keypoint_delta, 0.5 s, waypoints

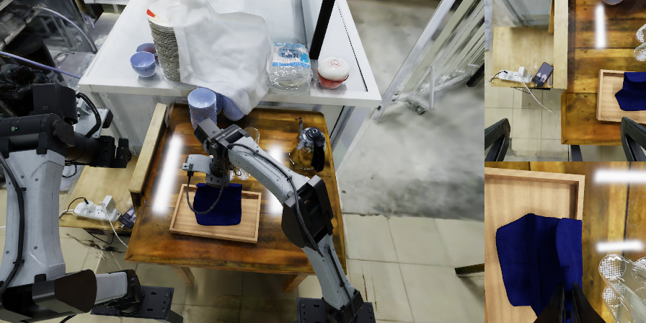R -69 732 432, -23 97 9, 7 -8 99, 9. L -316 537 386, 1 88 48, 100 0 -3, 98. Camera 852, 2 82 57, 100 -2 0

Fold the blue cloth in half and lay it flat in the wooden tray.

R500477527500498498498501481 L500500500
